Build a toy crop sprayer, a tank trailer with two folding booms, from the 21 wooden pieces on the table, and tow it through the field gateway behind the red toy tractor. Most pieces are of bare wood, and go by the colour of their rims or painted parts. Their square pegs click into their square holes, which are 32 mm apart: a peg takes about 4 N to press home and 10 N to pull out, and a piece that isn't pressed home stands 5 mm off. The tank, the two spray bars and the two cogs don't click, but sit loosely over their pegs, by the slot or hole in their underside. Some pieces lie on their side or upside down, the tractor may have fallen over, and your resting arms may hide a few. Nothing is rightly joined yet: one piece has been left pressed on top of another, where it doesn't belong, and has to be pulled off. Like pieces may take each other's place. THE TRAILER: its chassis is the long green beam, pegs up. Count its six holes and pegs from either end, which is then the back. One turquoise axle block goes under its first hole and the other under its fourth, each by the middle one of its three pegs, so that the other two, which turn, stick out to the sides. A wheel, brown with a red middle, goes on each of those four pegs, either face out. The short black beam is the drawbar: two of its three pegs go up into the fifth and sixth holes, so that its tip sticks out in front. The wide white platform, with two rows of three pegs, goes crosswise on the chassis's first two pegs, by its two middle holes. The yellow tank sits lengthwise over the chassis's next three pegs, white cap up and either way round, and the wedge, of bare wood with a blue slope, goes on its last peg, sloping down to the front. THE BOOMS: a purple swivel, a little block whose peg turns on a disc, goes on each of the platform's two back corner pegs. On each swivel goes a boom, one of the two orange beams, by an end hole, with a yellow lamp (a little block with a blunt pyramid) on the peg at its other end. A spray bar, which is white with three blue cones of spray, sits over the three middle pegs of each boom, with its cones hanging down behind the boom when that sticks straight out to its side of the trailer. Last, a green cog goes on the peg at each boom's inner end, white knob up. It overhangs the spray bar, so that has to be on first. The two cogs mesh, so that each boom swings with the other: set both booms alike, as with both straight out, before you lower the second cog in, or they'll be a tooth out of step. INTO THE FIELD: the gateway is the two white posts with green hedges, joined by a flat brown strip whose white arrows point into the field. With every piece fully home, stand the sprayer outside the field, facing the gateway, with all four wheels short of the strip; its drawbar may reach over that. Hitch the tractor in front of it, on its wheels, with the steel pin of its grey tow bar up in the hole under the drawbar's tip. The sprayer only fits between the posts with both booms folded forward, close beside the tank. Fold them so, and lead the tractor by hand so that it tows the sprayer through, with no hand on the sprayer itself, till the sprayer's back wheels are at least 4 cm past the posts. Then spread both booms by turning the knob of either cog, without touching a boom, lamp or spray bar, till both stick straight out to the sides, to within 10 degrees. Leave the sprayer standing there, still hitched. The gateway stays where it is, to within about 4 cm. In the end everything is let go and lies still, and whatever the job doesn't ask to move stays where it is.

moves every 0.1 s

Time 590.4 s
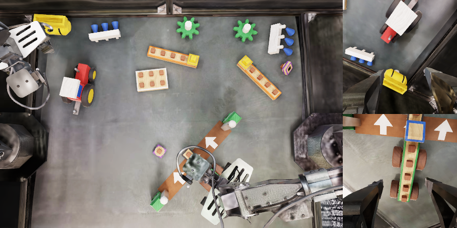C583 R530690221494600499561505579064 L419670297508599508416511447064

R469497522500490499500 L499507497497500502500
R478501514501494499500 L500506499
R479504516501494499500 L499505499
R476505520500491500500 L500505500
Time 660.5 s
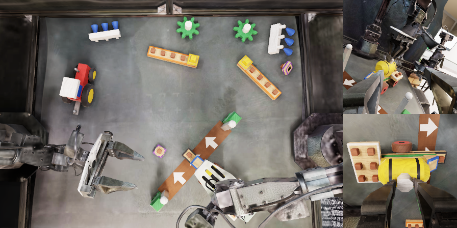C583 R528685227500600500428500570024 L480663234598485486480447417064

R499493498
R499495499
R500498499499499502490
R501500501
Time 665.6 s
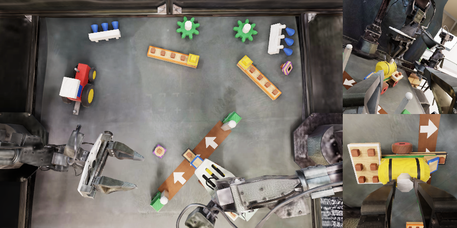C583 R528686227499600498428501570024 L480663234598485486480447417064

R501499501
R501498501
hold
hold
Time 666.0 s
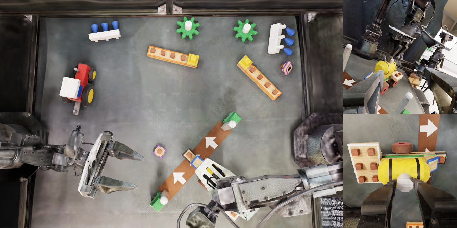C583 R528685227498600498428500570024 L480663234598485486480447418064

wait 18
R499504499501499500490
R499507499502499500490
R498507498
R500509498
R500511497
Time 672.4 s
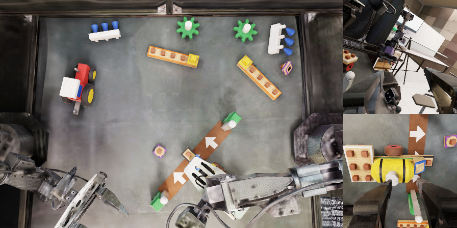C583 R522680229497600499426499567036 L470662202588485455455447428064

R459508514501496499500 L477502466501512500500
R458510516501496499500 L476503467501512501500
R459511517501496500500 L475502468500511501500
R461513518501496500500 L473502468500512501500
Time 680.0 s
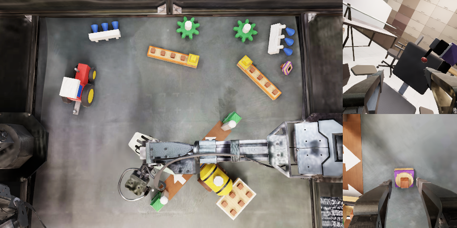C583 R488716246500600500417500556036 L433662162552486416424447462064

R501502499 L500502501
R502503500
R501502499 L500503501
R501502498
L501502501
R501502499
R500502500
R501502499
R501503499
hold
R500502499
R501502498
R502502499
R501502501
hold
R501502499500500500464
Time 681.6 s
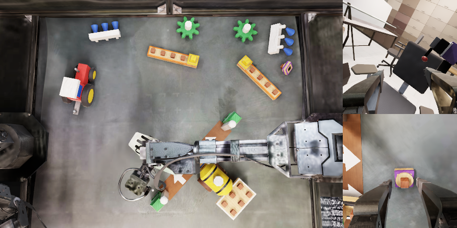C583 R488716246500600500417500556032 L433663162552487415424447462064

R500502500500500500464
R501501498500500500473
R501501498500500500473
R501501498500500500473
hold
R501502498
R502502498
R501502500
hold
R501502499
R501501498
hold
hold
R501501499
hold
R501502499
R501502499
hold
R501502499
R501502498
hold
hold
hold
R501501500
hold
hold
hold
hold
R501501499
R502503500
R501501499
R501501501
R501503500
R501502500
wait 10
R500501500500500500514
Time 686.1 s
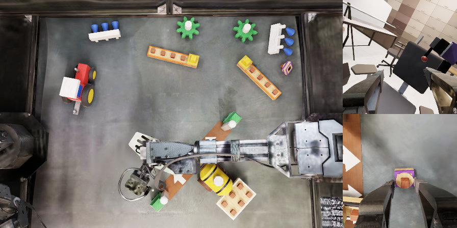C583 R488716246499600500417500556027 L433663162552487415424447462064

R501501500500500499509
R500501500500500500506
R498497501
R498496500
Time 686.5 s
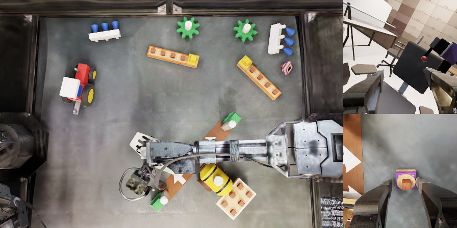C583 R489717246501600499417501556036 L433663162552487415424447462064

R498495500
R496475502
R495455502501500503500
R492449501500500504500
R490450501500499506500
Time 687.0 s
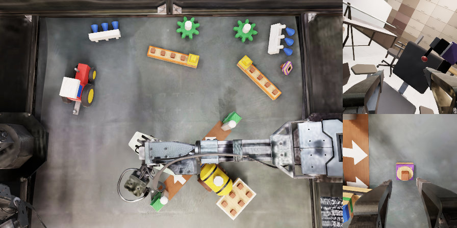C583 R490710246502600499418502557036 L433663162552487415424447462064

R492466500500499505500
R493476501500499505500
R494481501500499504500
R494481501500499505500
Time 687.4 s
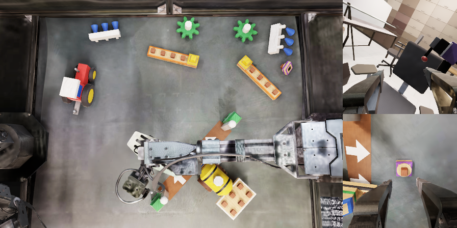C583 R490707246502600499418502557036 L433663162552487415424447462064

R493481501500499505500
R493483501500499504500
R494483502500499504500
R493482501501499505500
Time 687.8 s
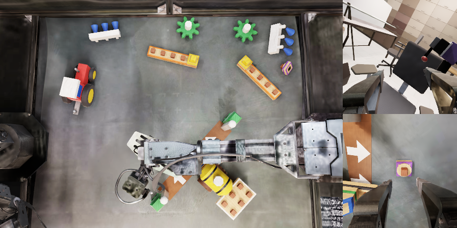C583 R489707245502600499418502557036 L433663162552487415424447462064

R494485502501499504500
R493483503501499505500
R494484502500500504500
R494484502500499504500
R495484502500499504500
R494484502501499504500
R494484501501499504500
R494483503501499504500
R493483501500500504500
R494484501500499504500
R493483502500499505500
R494484502501499504500
R494484502501499504500
R494484502501499504500
R494484502500500504500
R494483502500500504500
R494485501500499504500
R493484502501499504500
R494485501501499504500
R493484501500499505500
R494484501500499504500
R495485502500499504500
R495484501501499504500
R494483502501499504500
R495485502500499504500
R494483502500500504500
R495485501500499504500
R495485502501499504500
R494483502501499504500
R495484503501499504500
R495485501500499504500
R495483502500500504500
R496493501501500504500
R497499500502500504500
R498503500502500504500
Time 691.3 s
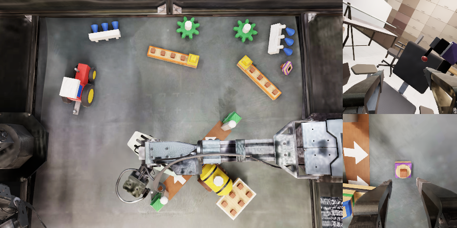C583 R489708246501600499418501557036 L433663162552487415424447462064

R498503499501500503500
R498499499501500503500
R498499498
R497498498
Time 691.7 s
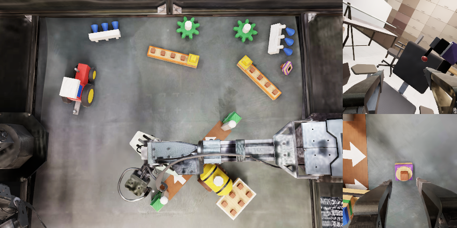C583 R490712246500600500419500558036 L433663162552487415424447462064

R496499499
R497501498
R498503499
R497503498
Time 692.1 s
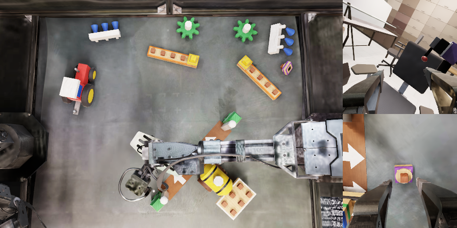C583 R489713246498600500419499558036 L433663162552487415424447462064

R497500499
R498497498
R498497499
R498497499
R498497498
R497495498
R497496498
R496495498
R497496499
R497495500
R497496499
R497495499
R496494498
R497496498
R497495499
R497496499
R497495499
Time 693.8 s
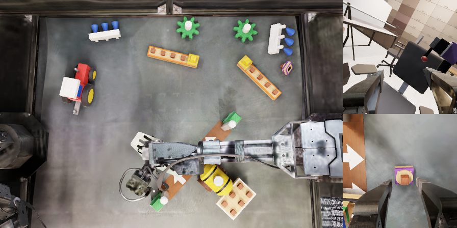C583 R490714246499600500419499558036 L433663162552487415424447462064

R497495499
R498496499
R497496499
R498496499
R498498499
R497501500
R497501500500499501464
R498501500500499500464
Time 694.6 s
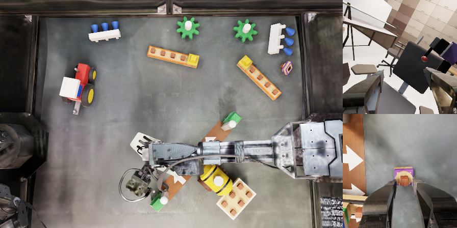C583 R489714246498600500418498558017 L433663162552487415424447462064

R499501500500500500478
R499500500500500501488
R498499499500499501488
R499500500500499500488
hold
hold
R498499499
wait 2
R499481496500500501490
R499462494500500502490
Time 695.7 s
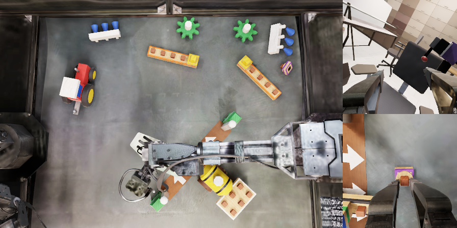C583 R490713245499600500418499558012 L433663162552487415424447462064

R505446486
R509434479499501504490
R516434475499502504490
R519436475499502503490
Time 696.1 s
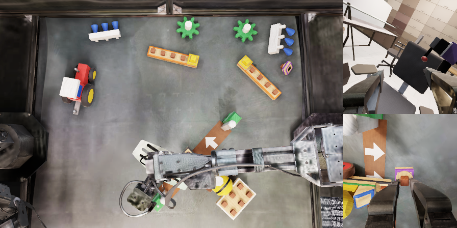C583 R494696239499600500419499559012 L433663162552487415424447462064

R524439476499502502490
R529444477499502501490
R531455479499503501490
R531463480499502502490
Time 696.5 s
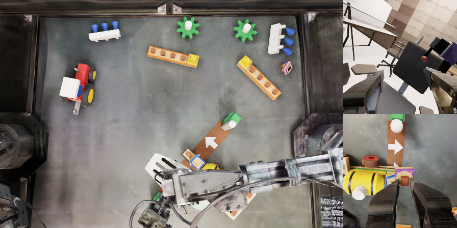C583 R502680232499600500421499561012 L433663162552487415424447462064

R531474482500502501490
R534481482
R537489482499502501490
R538492483499503501490
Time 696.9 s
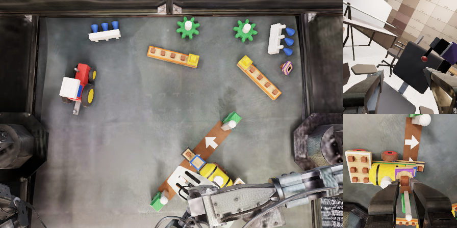C583 R514674226499600500422499563012 L433663162552487415424447462064

R538496485500503501490
R539498485500503500490
R538501486
R538505488499502500490
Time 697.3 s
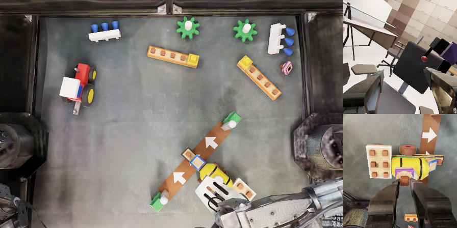C583 R527674220499600500425499566012 L433663162552487415424447462064

R538510491499502501490
R537513493500503500490
R534517493
R529522495500502500490
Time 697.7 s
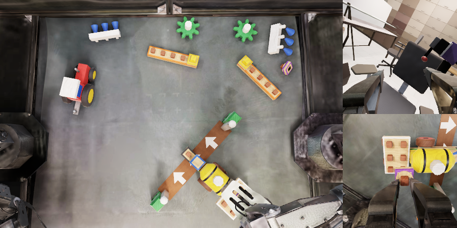C583 R542679217499600500427499568012 L433663162552487415424447462064

R523521498
R519519499
R512512499
R508512499
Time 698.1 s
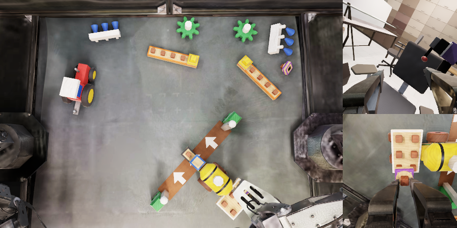C583 R548684217499600500427499569012 L433663162552487415424447462064

R505512500
R505513500
R504511500
R504510499500501500490
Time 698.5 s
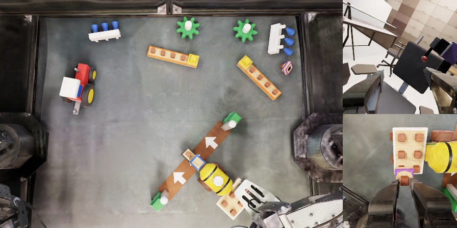C583 R549688217499600500427499569012 L433663162552487415424447462064

R504509500
R504510500
R503509501
R502506499
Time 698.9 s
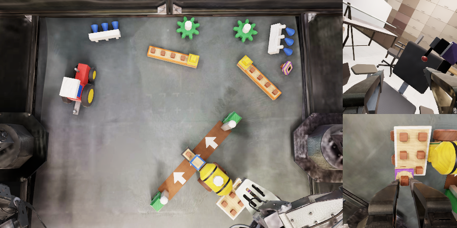C583 R550690216498600500428499569012 L433663162552487415424447462064

R501503500
R502503500
R501502500
R502502500
R501502500
R501502500
R501502501
R502503501
R502502500
R501502500
R501502500
R501501501
hold
R501502500
R502503501
R502502501
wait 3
R499502502499501500490
